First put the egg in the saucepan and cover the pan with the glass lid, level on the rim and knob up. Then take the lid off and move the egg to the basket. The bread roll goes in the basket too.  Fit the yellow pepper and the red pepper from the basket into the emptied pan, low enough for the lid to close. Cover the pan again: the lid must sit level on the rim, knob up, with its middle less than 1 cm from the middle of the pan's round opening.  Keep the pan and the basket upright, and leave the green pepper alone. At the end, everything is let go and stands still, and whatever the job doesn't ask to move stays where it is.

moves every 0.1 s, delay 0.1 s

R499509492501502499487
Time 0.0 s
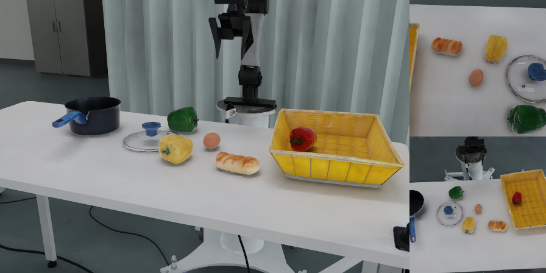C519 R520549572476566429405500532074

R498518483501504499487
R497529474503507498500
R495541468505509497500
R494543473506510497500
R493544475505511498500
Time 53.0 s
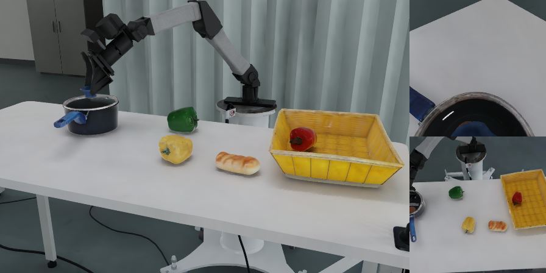C519 R410576577428556460451499587057

R500501501500500500518
R500501501500500500517
hold
hold
R502502501
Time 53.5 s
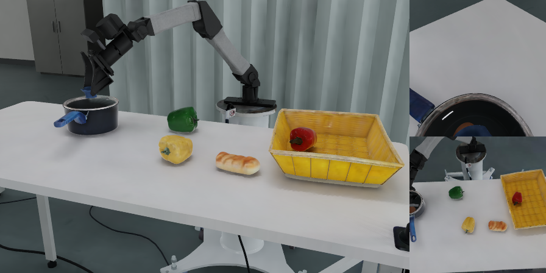C519 R409576577427556460451499587074

R502502501
R502501501
R505493503
R510487506
R516479509
R520466512
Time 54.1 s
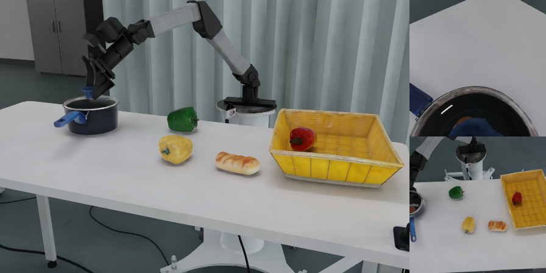C519 R411580578429558461451499587074

R521460513
R519456512498499503500
R513461508498499503500
R510471506
R508480505
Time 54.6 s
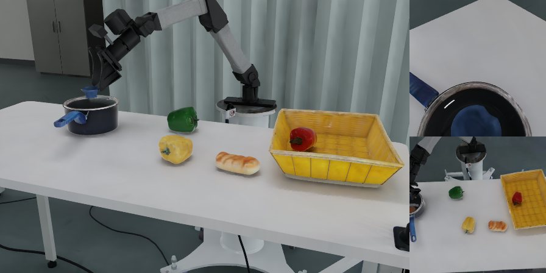C519 R415573580428557460451499587074

R508485505
R508484505
R508484505
R507484504
R505486502
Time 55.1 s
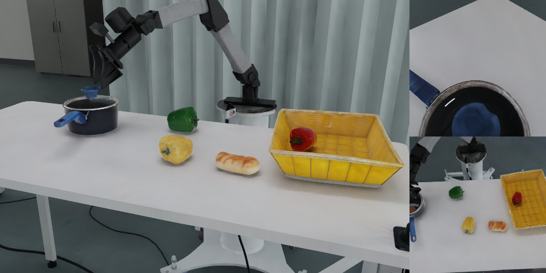C519 R417571581428557460451499587074

R503491500
hold
R500505499
R500506499
R500505499
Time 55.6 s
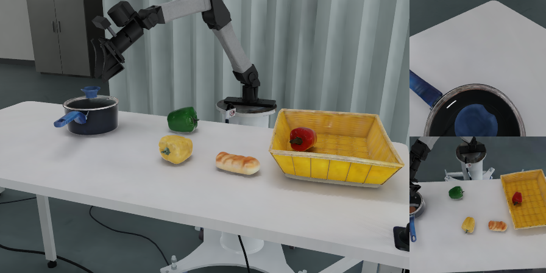C519 R418567582427556460451500587074

R499504499
R499504499
R499504499
R499504499
R499504500
R499504500
R499503500
R499503499
R499503500
R499503500
R499503500
R499503499
R494511498
R489517498500501500500
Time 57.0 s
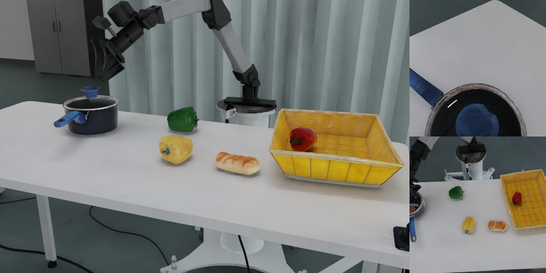C519 R418567581428556459451500587074

R489516497
R486512496
R485505495498502503500
R483500494498502504500
R484493495497502505500
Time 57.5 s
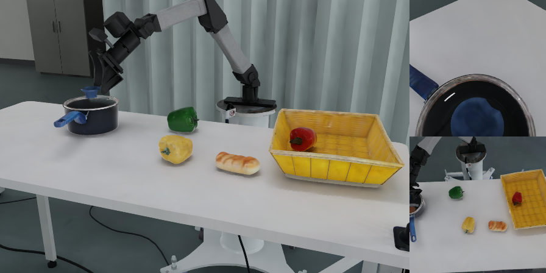C519 R417577581431560461451500587074

R484488495497502506500
R483484494496502506500
R482484493496502507500
R482486494497501506500
R484489495497502505500
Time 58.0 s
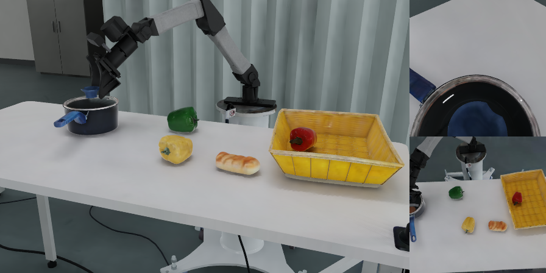C519 R415580580431560461451500587074

R484489495497502505500
R486489496497502505500
R488489497497502505500
R489489498498502504500
R489489498498502504500
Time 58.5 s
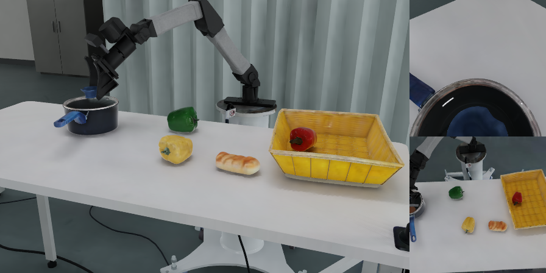C519 R413580579430560460451500587074

R489489498498502504500
R490489498498502504500
R492489499498501504500
R493490499498501503500
R495492500498501503500
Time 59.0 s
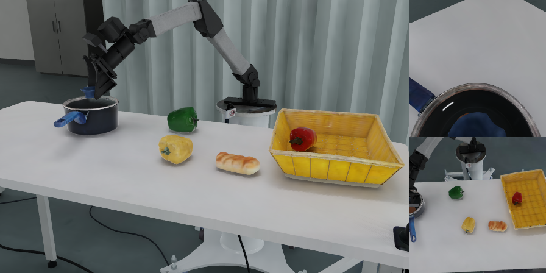C519 R412579578429558460451500587074

R496494501
R498498502
R500500503
R501501503
R501501502
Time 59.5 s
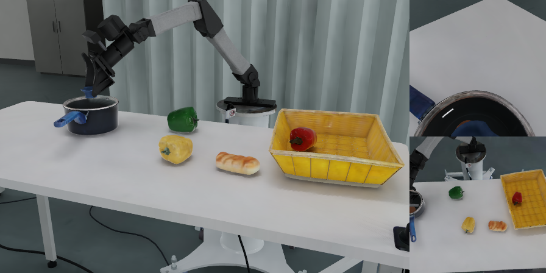C519 R410577577427555459451500587074

R502501501
R502501501
R502501501
R502501501
R502501501
R502501501
R502501501
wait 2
R501498500
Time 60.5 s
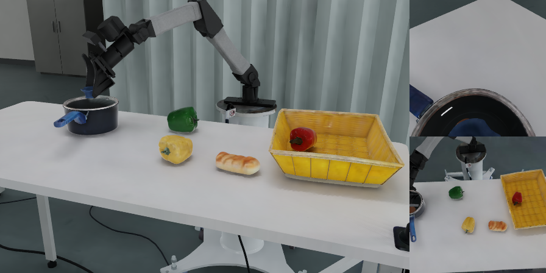C519 R410578578428556460451500587074

R500497500
R500497500
R500496500500500500460
R500497500500500500460
R500497499500500500460
R500497499500500500460
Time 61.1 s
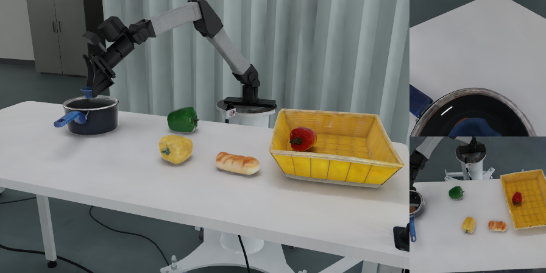C519 R410578578428556460451499587057

R500497500500500500460
R500497500500500500460
R499492499
R498487498
R497482497
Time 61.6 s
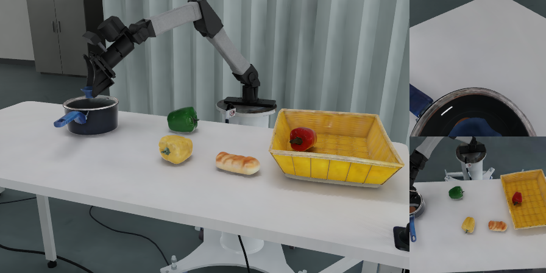C519 R411578578428557460451500587057

R494478496
R493474495
R494474496
R497473497
R500473499
